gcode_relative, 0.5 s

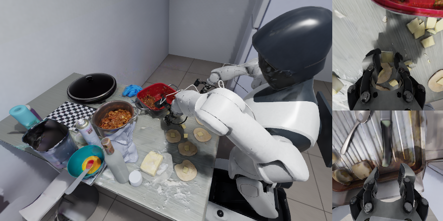R 360 -605 93, 33 -2 -94, -5 -100 0, 49. L 477 6 317, 38 -18 -91, -43 -91 0, 29. Camera 265 591 1045, 25 -65 -71, -93 -36 0

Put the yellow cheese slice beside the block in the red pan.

T1 G91 G1 X0.0 Y0.0 Z0.0 A0.0 B0.0 C0.0 S50.4
T2 G91 G1 X11.9 Y-15.1 Z45.7 A-0.2 B-1.3 C-1.1 S0.0
